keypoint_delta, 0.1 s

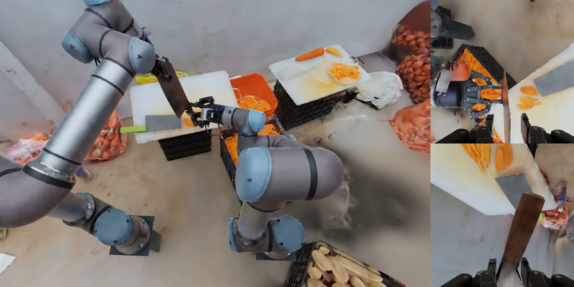R -100 785 595, -86 30 42, -36 23 -90, 33. L -177 609 599, 37 93 2, -84 33 42, 37. Camera 1441, 1 88 48, 100 -1 0

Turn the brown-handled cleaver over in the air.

R500500500488508470512492530 L500504500504499498497502502
